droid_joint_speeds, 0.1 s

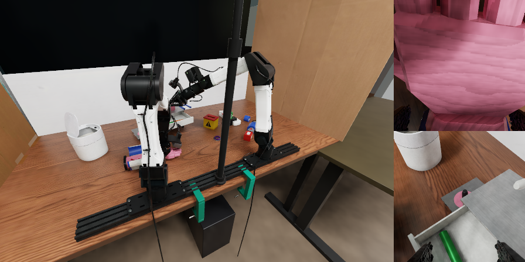R joints 28 101 74 -5 -32 -19, 399 63 225, 39 80 -47, 90 -44 0, 46. L joints -23 94 47 -43 -9 72, 236 183 34, 5 17 -98, -100 9 -3, 68. Camera -386 284 528, 77 -37 -51, -43 -90 0

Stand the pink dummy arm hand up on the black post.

[0.00, 0.00, 0.00, 0.00, 0.00, 0.00, 0.52, 0.01, -0.01, 0.01, -0.02, 0.02, 0.01, 0.28]
